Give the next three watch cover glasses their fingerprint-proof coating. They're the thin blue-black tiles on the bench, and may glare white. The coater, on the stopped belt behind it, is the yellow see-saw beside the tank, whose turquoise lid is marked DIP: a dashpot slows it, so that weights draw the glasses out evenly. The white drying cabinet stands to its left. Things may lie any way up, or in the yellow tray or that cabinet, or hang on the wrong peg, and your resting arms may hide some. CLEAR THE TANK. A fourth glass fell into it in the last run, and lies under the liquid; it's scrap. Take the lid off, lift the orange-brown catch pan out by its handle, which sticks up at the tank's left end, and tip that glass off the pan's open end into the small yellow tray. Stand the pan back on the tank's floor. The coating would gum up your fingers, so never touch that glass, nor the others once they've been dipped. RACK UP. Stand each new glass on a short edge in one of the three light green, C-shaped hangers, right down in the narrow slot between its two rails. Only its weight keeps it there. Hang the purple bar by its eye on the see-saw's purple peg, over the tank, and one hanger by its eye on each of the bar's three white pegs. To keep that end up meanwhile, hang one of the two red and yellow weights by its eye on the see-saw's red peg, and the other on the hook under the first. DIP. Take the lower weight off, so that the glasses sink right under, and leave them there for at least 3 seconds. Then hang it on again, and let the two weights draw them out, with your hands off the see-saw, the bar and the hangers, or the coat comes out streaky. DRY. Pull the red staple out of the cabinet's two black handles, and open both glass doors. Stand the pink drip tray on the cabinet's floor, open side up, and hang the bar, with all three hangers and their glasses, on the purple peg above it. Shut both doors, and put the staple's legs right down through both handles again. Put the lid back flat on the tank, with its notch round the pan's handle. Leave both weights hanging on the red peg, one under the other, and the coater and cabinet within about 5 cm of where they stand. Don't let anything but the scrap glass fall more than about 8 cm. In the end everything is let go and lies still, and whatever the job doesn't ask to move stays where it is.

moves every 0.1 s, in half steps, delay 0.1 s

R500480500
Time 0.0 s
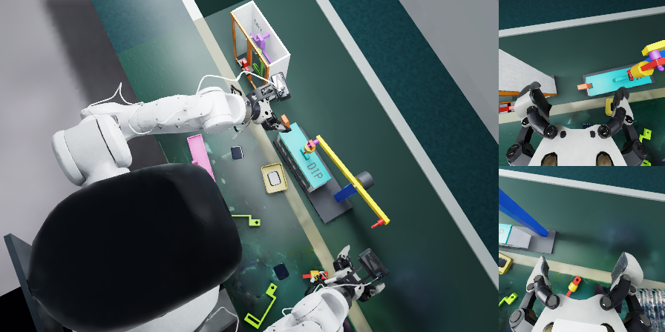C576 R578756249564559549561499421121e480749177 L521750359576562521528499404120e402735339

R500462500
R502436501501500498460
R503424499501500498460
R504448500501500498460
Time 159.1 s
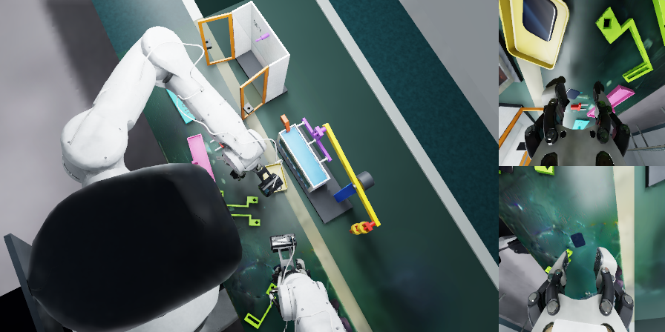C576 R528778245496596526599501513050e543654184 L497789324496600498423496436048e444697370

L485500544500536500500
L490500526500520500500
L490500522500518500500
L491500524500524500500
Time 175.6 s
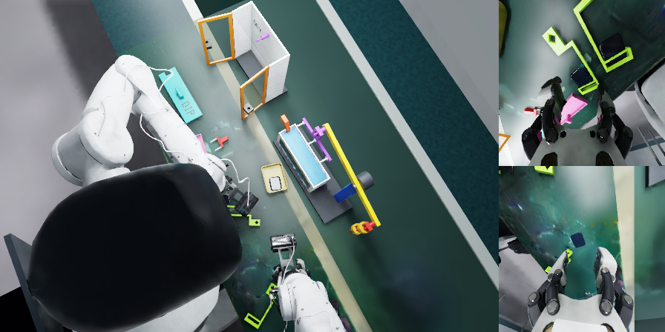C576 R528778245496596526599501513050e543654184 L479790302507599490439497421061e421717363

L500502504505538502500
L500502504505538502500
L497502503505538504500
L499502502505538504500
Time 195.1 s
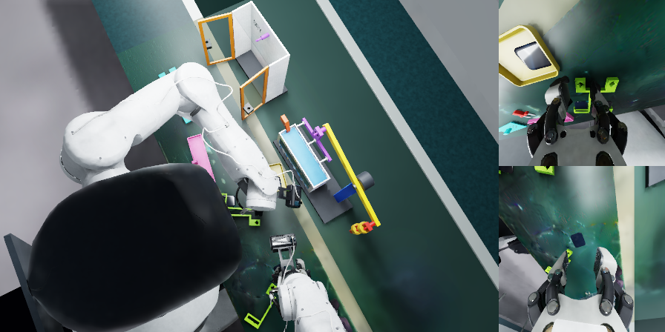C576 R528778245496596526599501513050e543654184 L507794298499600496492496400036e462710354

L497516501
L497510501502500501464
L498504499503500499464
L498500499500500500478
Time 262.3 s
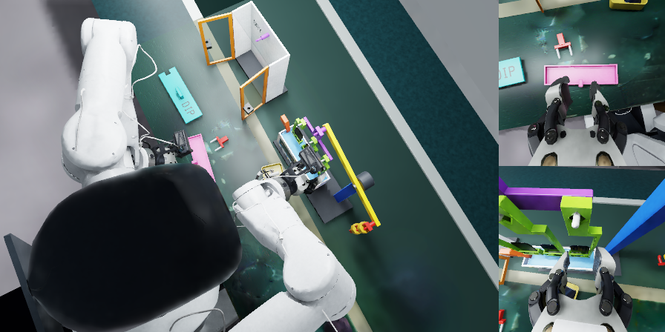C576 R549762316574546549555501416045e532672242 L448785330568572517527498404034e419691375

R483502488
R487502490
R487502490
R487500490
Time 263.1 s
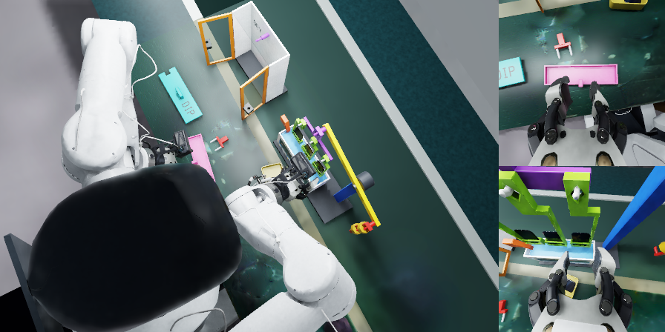C576 R544762313574546549555500417045e532672242 L448785330568572517527498404034e419691375

hold
R513504475501500498509
R528508453502502496509
R537514438500502496506
R538512436502502495500
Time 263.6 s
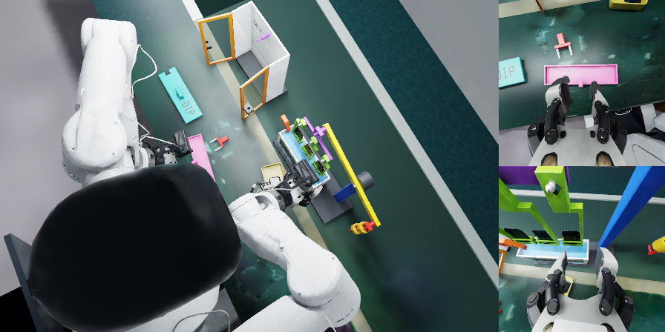C576 R547763307575545549555501416054e534672239 L448785330568572517527498404034e419691375

R537510438
R535512437502502496500
R538510436502502495500
R539512434501502494500
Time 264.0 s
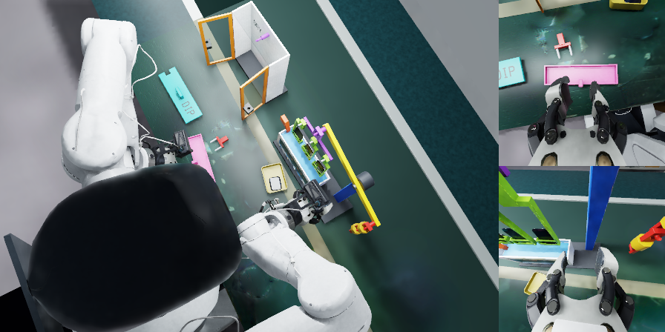C576 R555765295577541549554501416054e539672233 L448785330568572517527498404034e419691375

R538512436501502494500
R538512436
R535512439502502496500
R524508458
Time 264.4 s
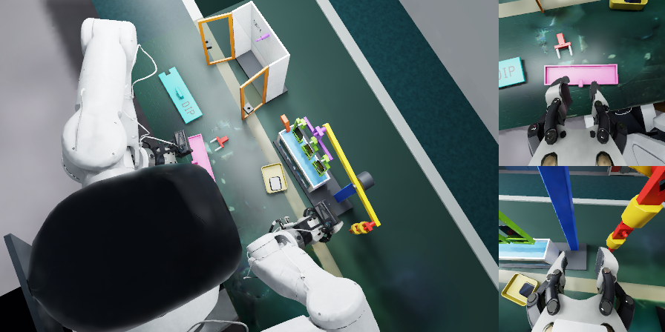C576 R562767283578537549553501415054e542673227 L448785330568572517527498404034e419691375

R518506466
R517506468501500498500
R519506469
R516504474502500496500e511510476
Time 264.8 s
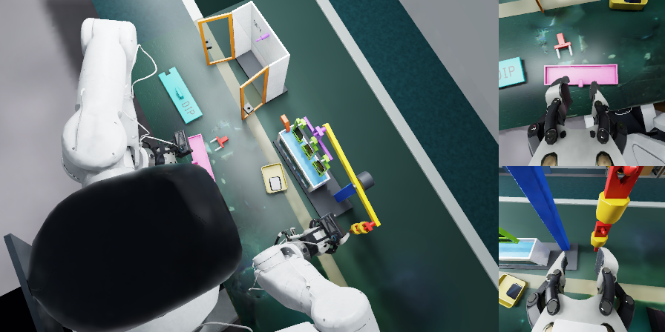C576 R566768276579536549552501415054e544673223 L448785330568572517527498404034e419691375

R512504479e509510476
R509506480
R507502485
R507502485
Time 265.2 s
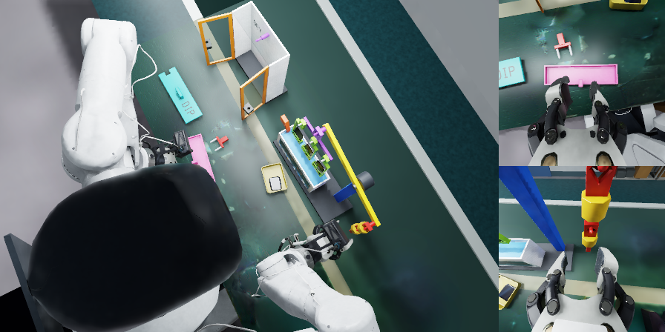C576 R568769272580534550553501415054e545675219 L448785330568572517527498404034e419691375

R508502486501502498500
R508502486e507510479
R506502492e506508481
R502502496
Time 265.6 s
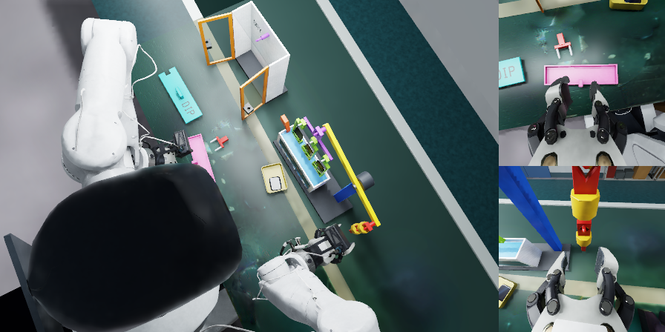C576 R570769270580534549552501415054e546675217 L448785330568572517527498404034e419691375

hold
hold
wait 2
R516500507
R526500514
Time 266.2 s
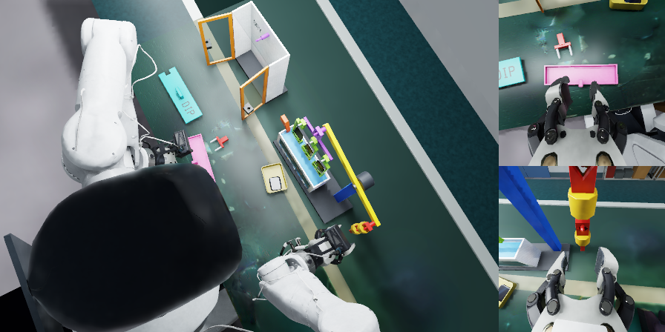C576 R570770270580534549552501414054e546676216 L448785330568572517527498404034e419691375

R528496515
R521496512
R517498510e504504486
R516498509e505506485
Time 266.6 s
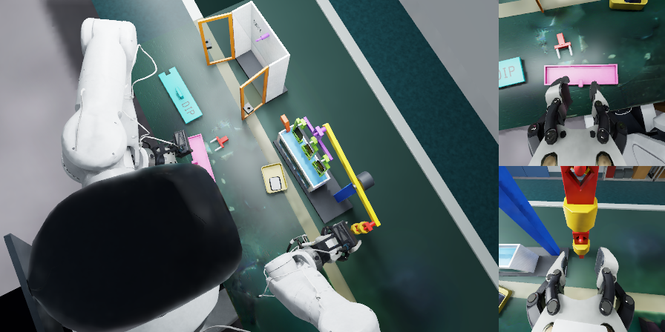C576 R575769272580534549552501415054e546675216 L448785330568572517527498404034e419691375

R511500505
R508500506
R510500507
R512500508
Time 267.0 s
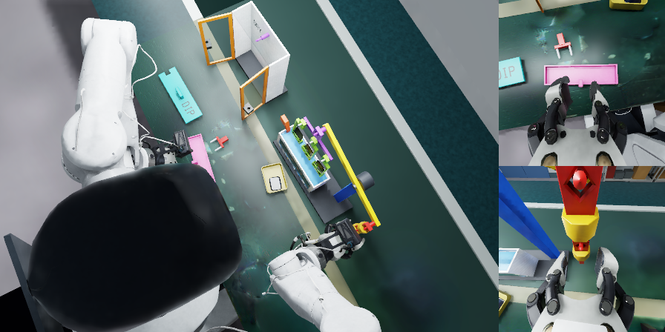C576 R577769273581534549552501414054e547675215 L448785330568572517527498404034e419691375

R508500506
R505498504500500500460e502506490
R501498503500500500460e503506488
R501500498500502500460
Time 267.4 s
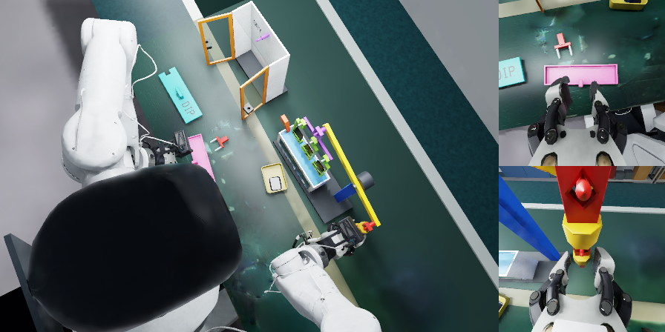C576 R579769274580533549552501414037e547676214 L448785330568572517527498404034e419691375

R498502499500500500469
R498502499500500500469
R501502498500500500469
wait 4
R498496499
R498490499
R486488492
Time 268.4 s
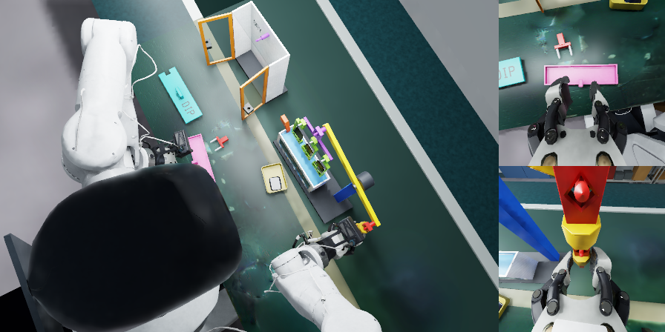C576 R578769274581533549552501414032e547676213 L448785330568572517527498404034e419691375

R475488487
R468488483
R467488481e507512466
R471470482e508500453
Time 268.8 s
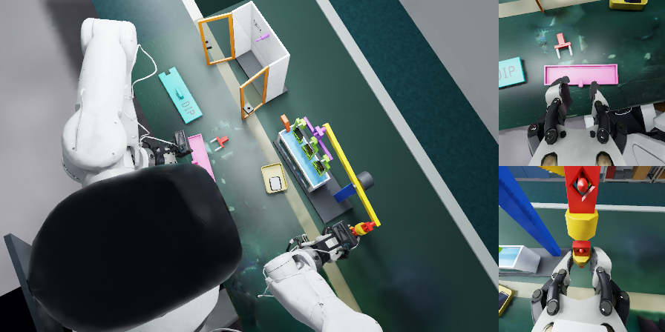C576 R573767271581533549552500414032e547675211 L448785330568572517527498404034e419691375

R472454485
R481424494
R493402501502500495490
R502430505504500495490e498466462
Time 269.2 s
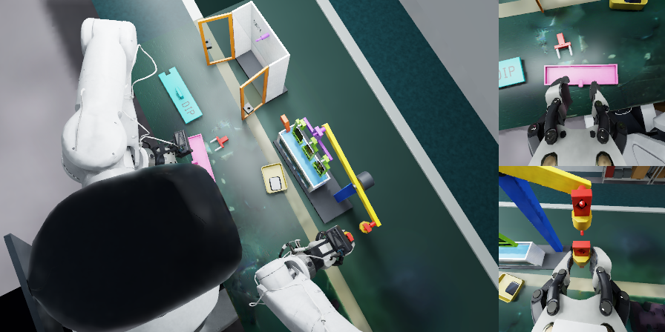C576 R568758268581535548551500414032e548671204 L448785330568572517527498404034e419691375

R502470505e501496474
R502494501
R498496504
R500496504
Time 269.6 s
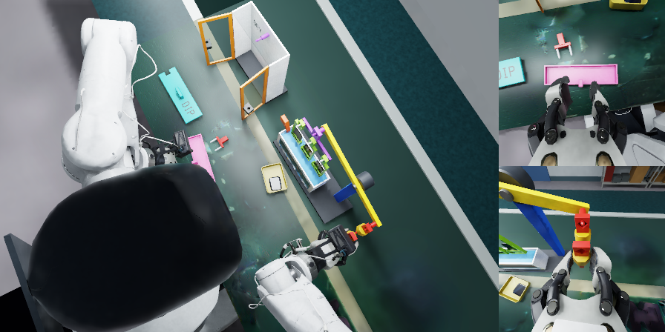C576 R568752268581533548551501414032e548668199 L448785330568572517527498404034e419691375

R501496503
R501496503
hold
hold
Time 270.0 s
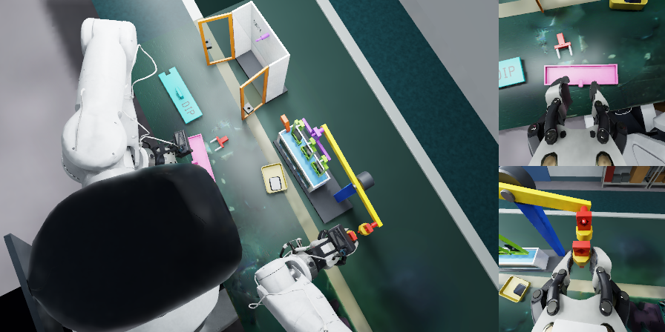C576 R568752268581533549551501414032e548668200 L448785330568572517527498404034e419691375

hold
hold
hold
hold
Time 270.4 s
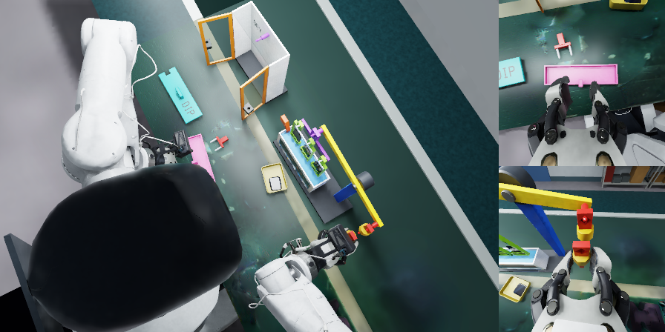C576 R568752268581533549551501414032e548668200 L448785330568572517527498404034e419691375

hold
hold
hold
hold
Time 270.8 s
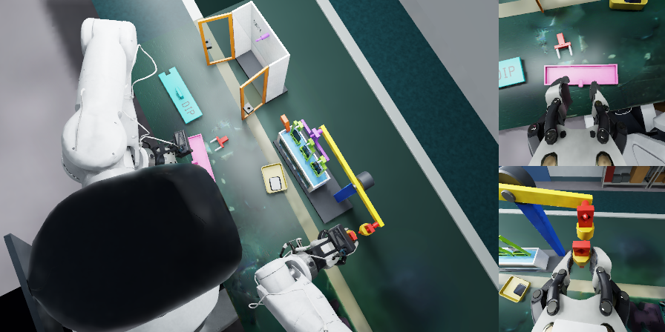C576 R568752268581533549551501414032e548668200 L448785330568572517527498404034e419691375

hold
hold
hold
hold
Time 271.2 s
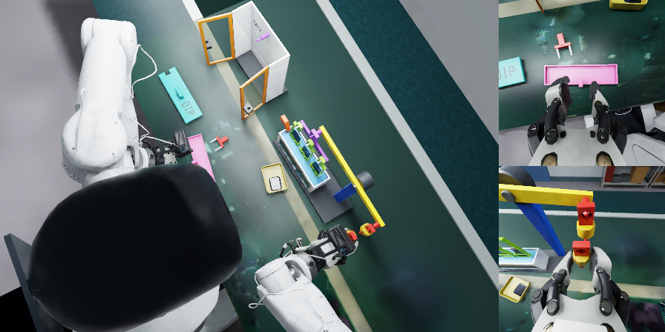C576 R568752268581533549551501414032e548668200 L448785330568572517527498404034e419691375

hold
hold
hold
hold
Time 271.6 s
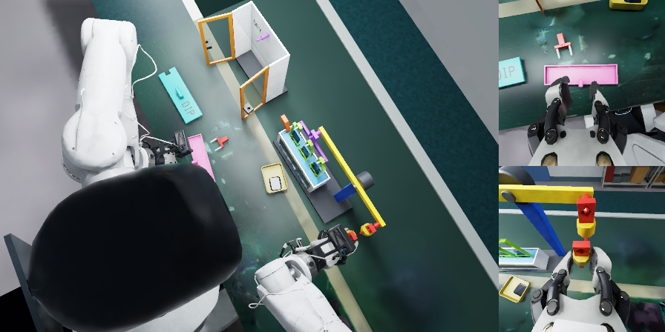C576 R568752268581533549551501414032e548668200 L448785330568572517527498404034e419691375

hold
hold
hold
hold
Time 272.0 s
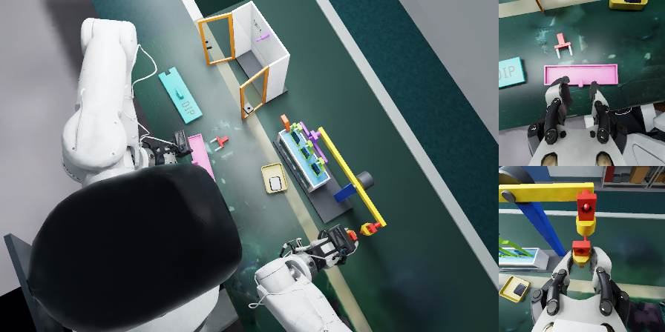C576 R568752268581533549551501414032e548668200 L448785330568572517527498404034e419691375

hold
hold
hold
hold
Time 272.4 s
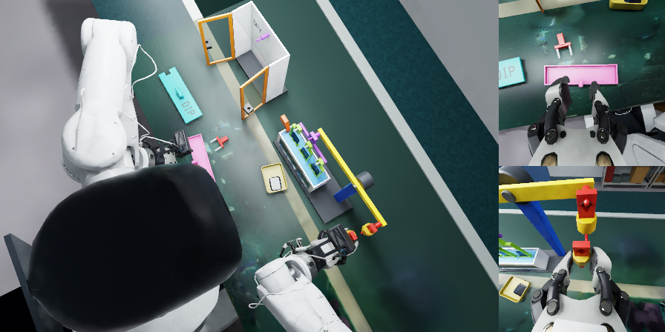C576 R568752268581533549551501414032e548668200 L448785330568572517527498404034e419691375

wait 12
L504514502
L505524504
L505524502
L505520502
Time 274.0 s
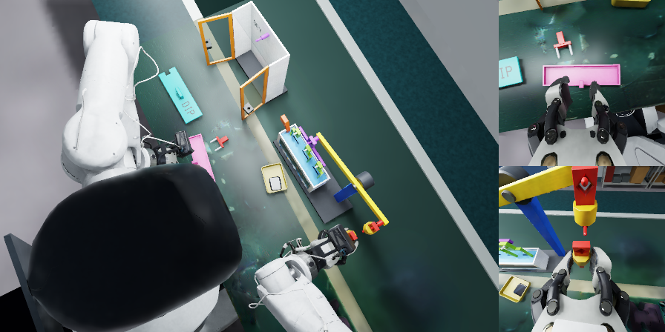C576 R568752268581533549551501414032e548668200 L449788331568572517527498404034e419693374

L506518501e493512497
L504516500e488510497
L503514503
L503514503
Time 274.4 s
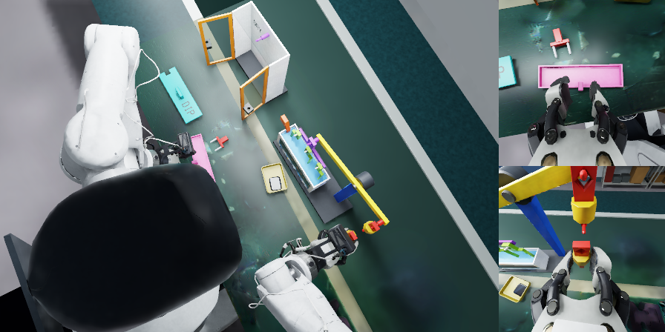C576 R568752268581533549551501414032e548668200 L450791331568572517527497404034e419695374

L504514502
L503510499500502500465
L501504498500502500465
L501502498500500500478
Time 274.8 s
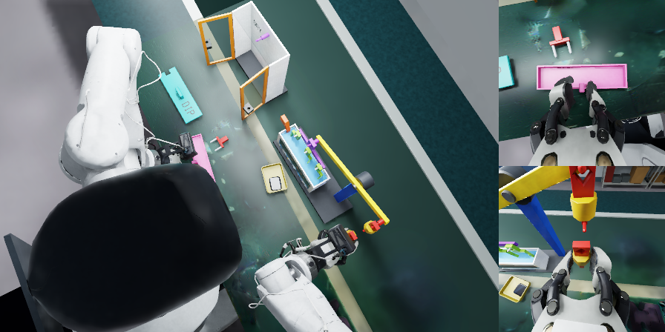C576 R568752268581533549551501414032e548668200 L450793331568572517526498404016e420696373

L500500500500500500491
L500500500500500500491
L500500500500500500491
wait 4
L500474504
L500446509
